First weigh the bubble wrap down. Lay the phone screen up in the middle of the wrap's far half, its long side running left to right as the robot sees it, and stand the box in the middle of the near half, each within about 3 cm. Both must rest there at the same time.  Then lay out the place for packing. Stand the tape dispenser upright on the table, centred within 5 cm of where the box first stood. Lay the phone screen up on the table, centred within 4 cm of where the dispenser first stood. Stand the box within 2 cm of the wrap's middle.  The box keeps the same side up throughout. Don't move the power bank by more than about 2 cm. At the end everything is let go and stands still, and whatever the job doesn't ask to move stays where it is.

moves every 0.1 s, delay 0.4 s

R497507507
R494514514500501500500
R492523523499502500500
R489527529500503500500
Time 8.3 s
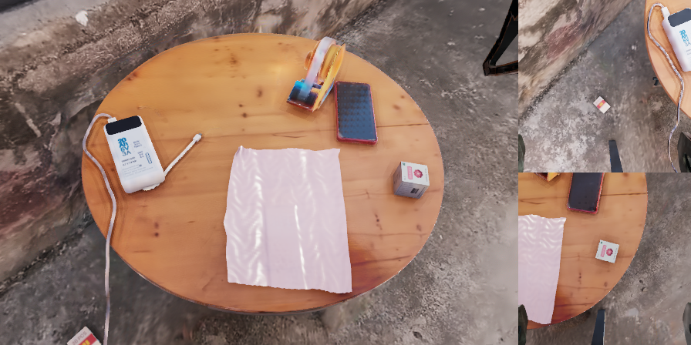C554 R574556324493589544599502510098 L401554306497588547600500507098

R489529534500504499500
R489528535501505499500
R489527536502506499500
R490527536502506499500
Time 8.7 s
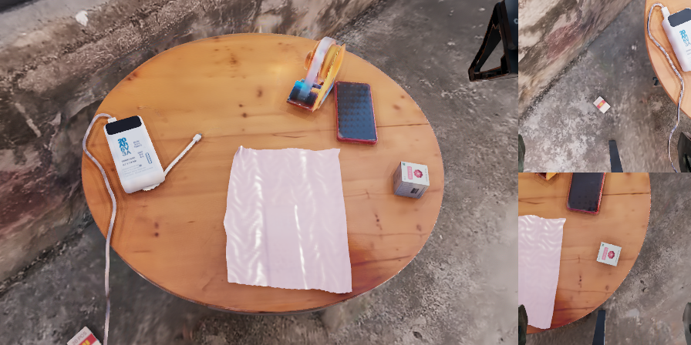C554 R572561328493590543599502510098 L401554306497588547600500507098

R489527535502506499500
R489527536502506499500
R489528535502506500500
R489528535502506500500
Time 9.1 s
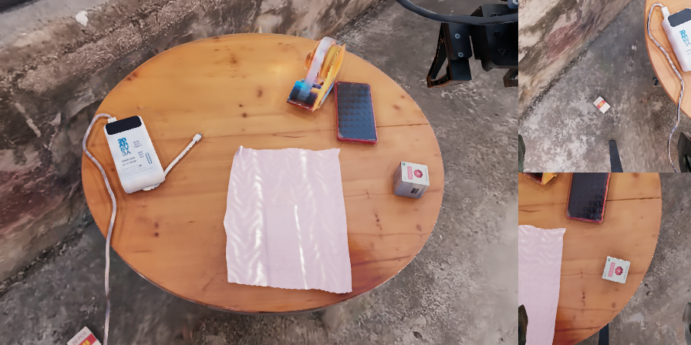C554 R568572337495591541600502508098 L401554306497588547600500507098

R489528535502506500500
R488528535502505499500
R487529534501505499500
R487529534501505499500
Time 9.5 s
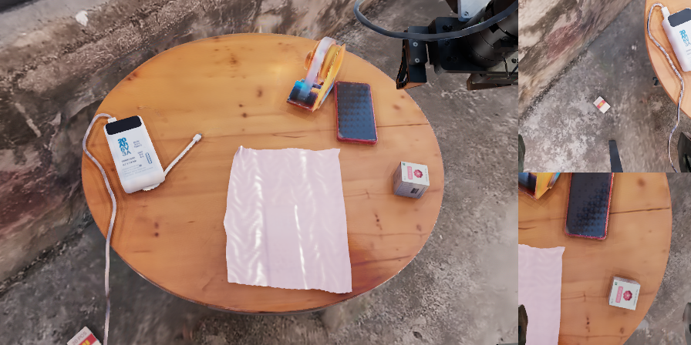C554 R565580345497591541600501505098 L401554306497588547600500507098

R488525533502505499500
R490518532503505499500
R491510529504504500500
R492506525504504500500
